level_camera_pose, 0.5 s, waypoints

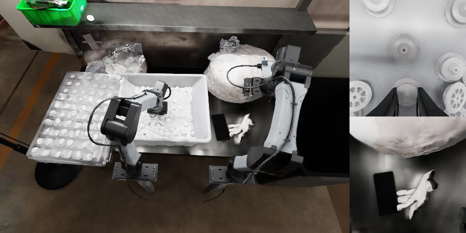R 334 595 443, 1 90 44, 100 1 -4, 98. L -85 873 508, 1 96 29, 100 0 -3, 20. Camera 901, 0 88 48, 100 0 0
R583649361501590544600501496098 L479718377501596529600500497020

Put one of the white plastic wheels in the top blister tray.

R582650361501590543600500498056 L472703380505591541600496496016
